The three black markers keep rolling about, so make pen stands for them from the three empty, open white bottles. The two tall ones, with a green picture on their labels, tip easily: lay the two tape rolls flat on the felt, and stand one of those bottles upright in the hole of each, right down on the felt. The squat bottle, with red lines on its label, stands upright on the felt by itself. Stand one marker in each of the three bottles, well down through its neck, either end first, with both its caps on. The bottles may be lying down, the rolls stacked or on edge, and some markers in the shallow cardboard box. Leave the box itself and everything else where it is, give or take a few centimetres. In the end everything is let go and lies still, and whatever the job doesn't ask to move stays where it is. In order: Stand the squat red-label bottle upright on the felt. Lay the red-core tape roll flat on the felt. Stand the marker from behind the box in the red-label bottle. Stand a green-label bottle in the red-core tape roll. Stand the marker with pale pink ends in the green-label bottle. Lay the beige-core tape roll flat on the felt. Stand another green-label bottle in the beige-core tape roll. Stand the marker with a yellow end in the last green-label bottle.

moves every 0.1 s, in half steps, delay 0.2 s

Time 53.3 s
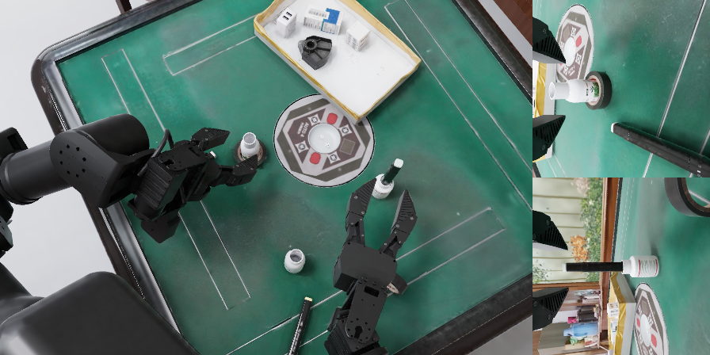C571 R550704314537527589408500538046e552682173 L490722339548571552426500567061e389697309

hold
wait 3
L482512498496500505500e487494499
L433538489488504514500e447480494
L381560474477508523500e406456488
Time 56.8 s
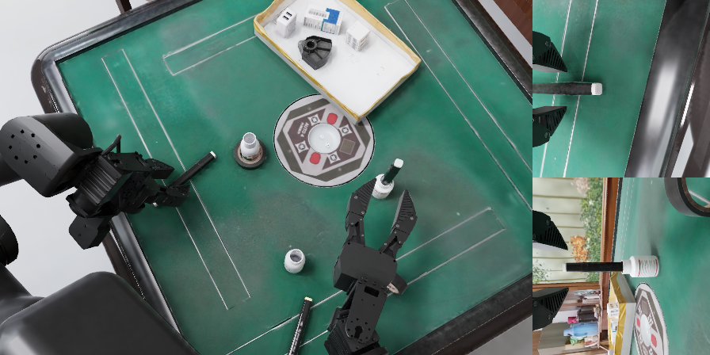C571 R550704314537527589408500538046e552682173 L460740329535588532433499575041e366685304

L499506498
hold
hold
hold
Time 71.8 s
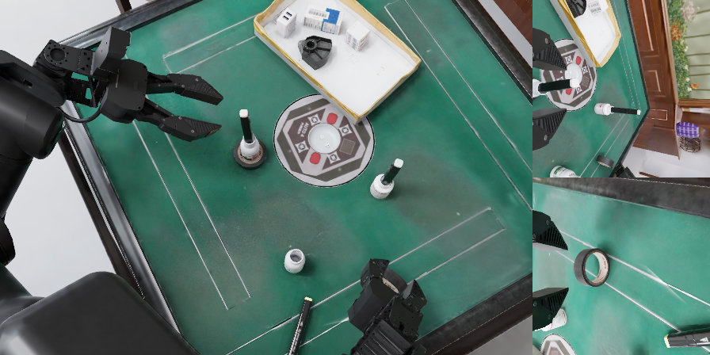C571 R554720281535583544422499562054e564665174 L483699344588547495495499400046e380702287

R500500500500500500515
R500500500500500500505
hold
hold
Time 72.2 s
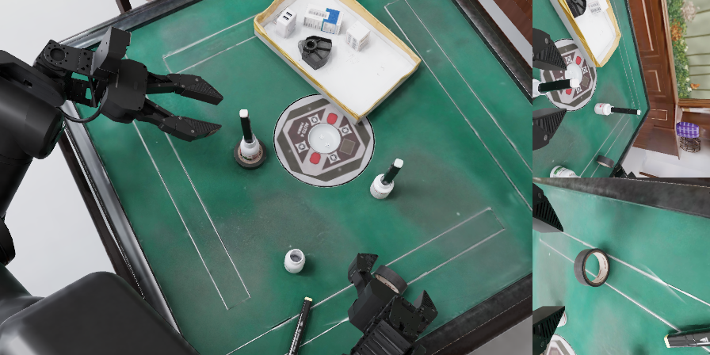C571 R554720281535583544422499562087e564665174 L483699344588547495495499400046e380702287

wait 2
R500518500500504500500
R500534500500508500500
R496548498498508501500
R495548496498506501500
R494530499
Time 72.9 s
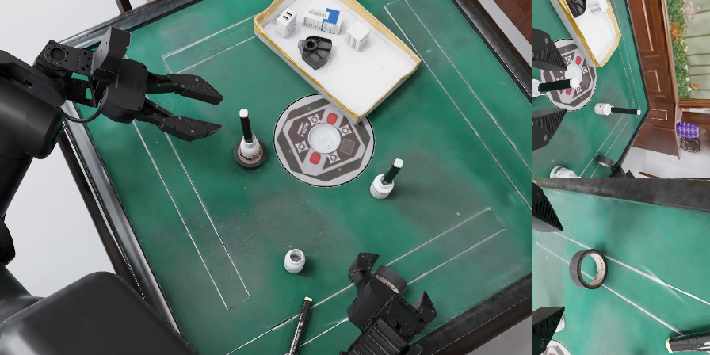C571 R555725281537582543425500566087e563668174 L483699344588547495495499400046e380702287

R494526499
R496528501
R494532499
R494520499
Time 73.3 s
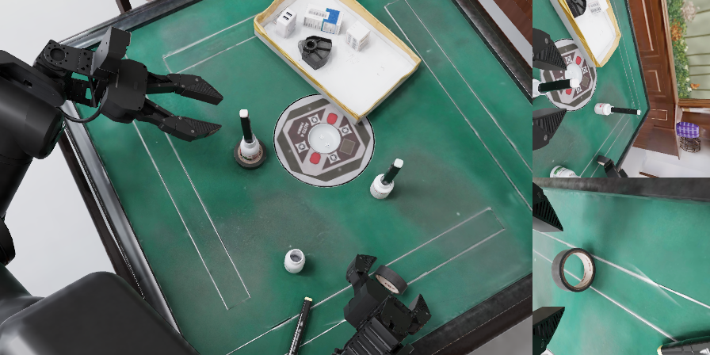C571 R555730281538582542425500567087e562670174 L483699344588547495495499400046e380702287

R497514500
R497514500
R496518501
R496518501
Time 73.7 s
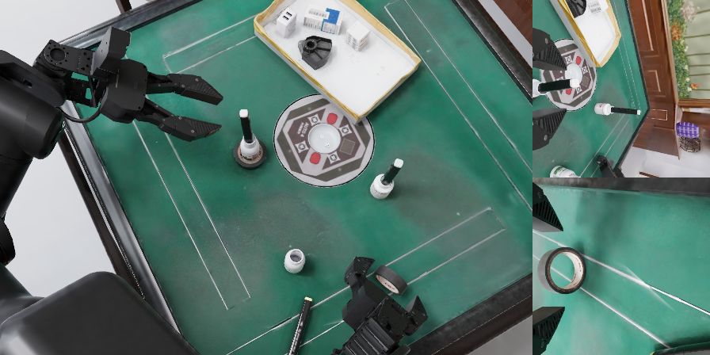C571 R555734281538582542426500567087e561671174 L483699344588547495495499400046e380702287

R496518501
R494516499
R494510499
R496504501
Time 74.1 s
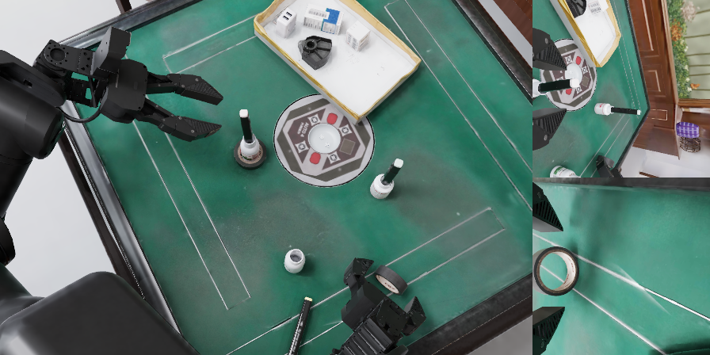C571 R555737281538582542426500567087e560672174 L483699344588547495495499400046e380702287

hold
hold
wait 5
R500500500500502500460
R500500500500502500460
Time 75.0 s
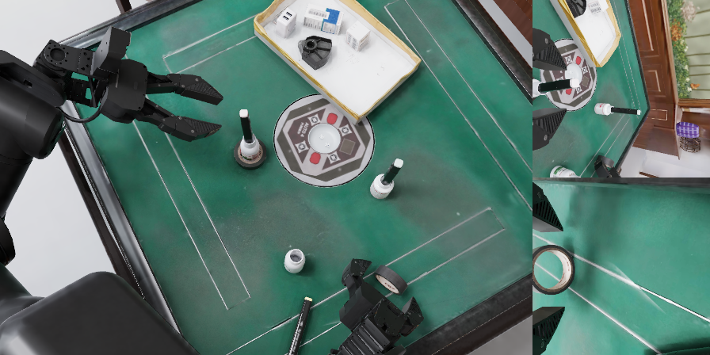C571 R554738281537583542425500567087e560672174 L483699344588547495495499400046e380702287

R500500500500500500467
R500502497500500500485
R500502497500500500491
R500500497500500500491
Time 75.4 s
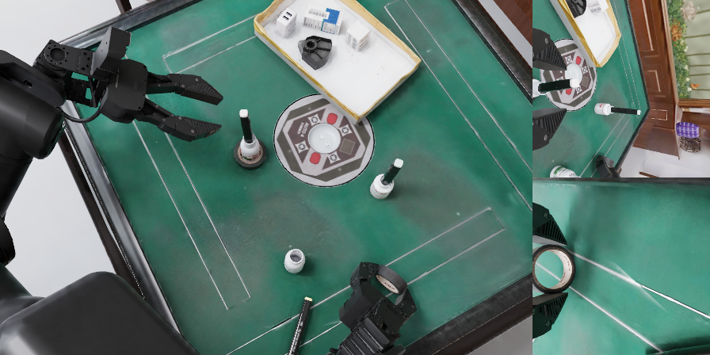C571 R554738281537583542426499567058e560672174 L483699344588547495495499400046e380702287

R499500498500500500491
R500460500
R500418500
R506428508
R507468510
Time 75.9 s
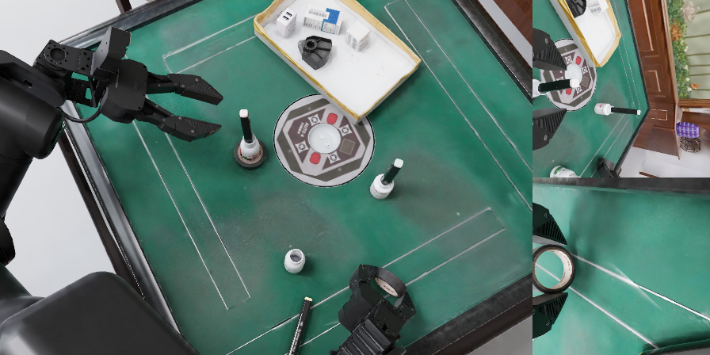C571 R553734280537584541426500567058e561672174 L483699344588547495495499400046e380702287

R501496502
R501496502
R501496502
R501496502
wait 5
R495500506501502504490e498506504
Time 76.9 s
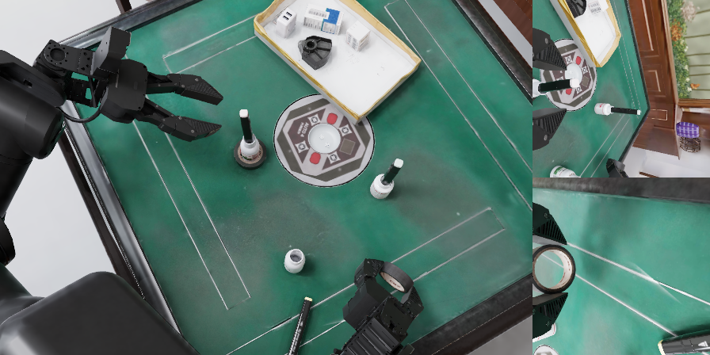C571 R554727281537583542426499567058e562670175 L483699344588547495495499400046e380702287

R482502520506512518490e493518510
R464506540511524539490e483534517
R450506555513534557490e472548522
R446502565515544570490e461560525
R448500571516554582490e450568526
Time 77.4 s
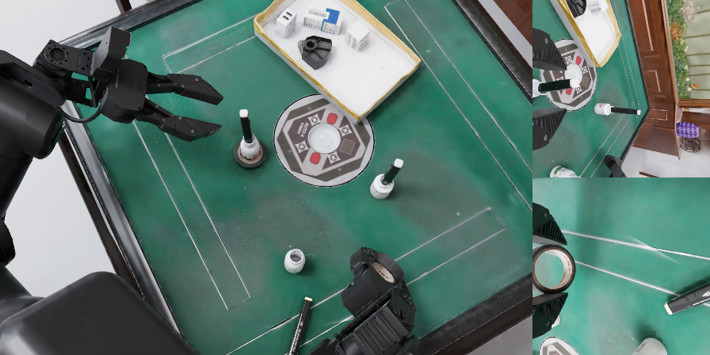C571 R549728286526587543436482575058e560674177 L483699344588547495495499400046e380702287

R455502568513562591490e439572524
R470506561509568599490e427572522
R480514548503570601490e421568519
R490526534497568600490e416562516
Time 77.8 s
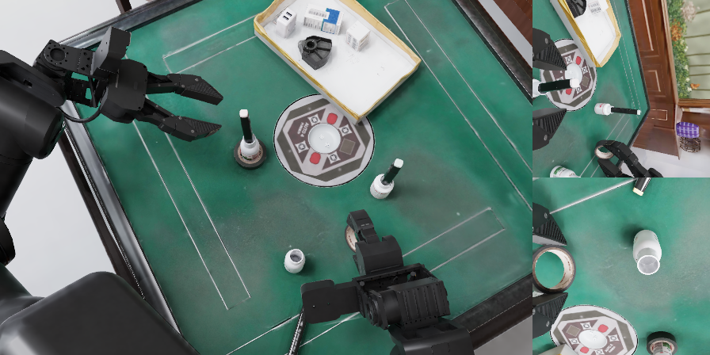C571 R538727300490587549491450586058e550687182 L483699344588547495495499400046e380702287

R491536521492564596490e416552513
R493542507489558589490e423542508
R492542499489546574490e432532504
R493538493490534556490e448522503
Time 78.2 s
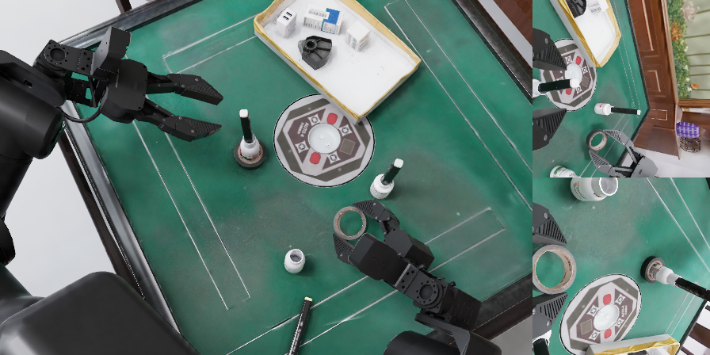C571 R535731307459569559560472575058e534698185 L483699344588547495495499400046e380702287

R494524495494520533490e466514500
R498512497498508514490e484506499
R499504498
hold
